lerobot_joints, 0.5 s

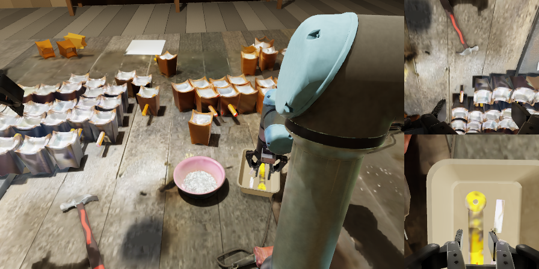R joints 76 -75 123 -139 -91 7, 489 -292 24, 1 0 -100, 34 94 0, 38. L joints 72 -126 112 -102 -83 -15, 375 357 415, 45 -1 -89, 1 100 0, 87. Camera -122 3 713, 78 -10 -62, -13 -99 0
{"right_j1.pos": 75.7, "right_j2.pos": -75.1, "right_j3.pos": 123.0, "right_j4.pos": -138.6, "right_j5.pos": -90.6, "right_j6.pos": 6.7, "right_grip.pos": 43, "left_j1.pos": 71.7, "left_j2.pos": -125.6, "left_j3.pos": 111.7, "left_j4.pos": -102.5, "left_j5.pos": -82.9, "left_j6.pos": -15.5, "left_grip.pos": 100}

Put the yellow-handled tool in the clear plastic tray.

{"right_j1.pos": 75.6, "right_j2.pos": -77.5, "right_j3.pos": 122.1, "right_j4.pos": -135.3, "right_j5.pos": -90.6, "right_j6.pos": 6.6, "right_grip.pos": 42, "left_j1.pos": 71.7, "left_j2.pos": -125.6, "left_j3.pos": 111.7, "left_j4.pos": -102.5, "left_j5.pos": -82.9, "left_j6.pos": -15.5, "left_grip.pos": 100}
